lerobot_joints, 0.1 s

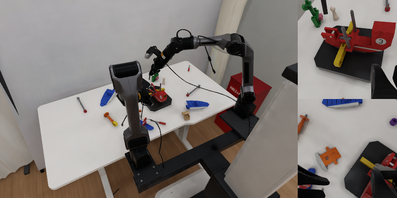R joints 47 110 -94 -7 45 12, 359 53 260, 40 34 -85, 64 -77 -1, 19. L joints -10 95 -25 68 -45 -12, 282 116 169, 42 -72 -55, -90 -37 -20, 20. Camera -392 449 840, 66 -33 -68, -45 -89 0
{"right_j1.pos": 46.6, "right_j2.pos": 110.3, "right_j3.pos": -93.6, "right_j4.pos": -7.0, "right_j5.pos": 44.6, "right_j6.pos": 11.5, "right_grip.pos": 19, "left_j1.pos": -9.6, "left_j2.pos": 95.2, "left_j3.pos": -25.4, "left_j4.pos": 67.8, "left_j5.pos": -44.6, "left_j6.pos": -11.8, "left_grip.pos": 20}

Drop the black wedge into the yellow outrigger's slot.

{"right_j1.pos": 46.2, "right_j2.pos": 119.1, "right_j3.pos": -99.6, "right_j4.pos": -11.9, "right_j5.pos": 49.8, "right_j6.pos": 29.0, "right_grip.pos": 6, "left_j1.pos": -9.5, "left_j2.pos": 96.3, "left_j3.pos": -25.6, "left_j4.pos": 68.1, "left_j5.pos": -43.7, "left_j6.pos": -11.7, "left_grip.pos": 20}
